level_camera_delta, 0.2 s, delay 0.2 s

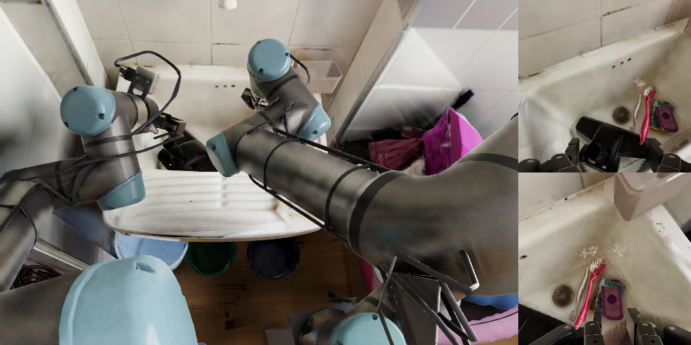R 106 797 512, 12 96 24, 89 0 -46, 30. L -144 743 458, 22 84 50, 91 0 -40, 71. Camera 862, 9 91 40, 99 -10 0

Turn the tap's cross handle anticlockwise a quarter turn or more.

R448335508532504483501 L500500500500500500500
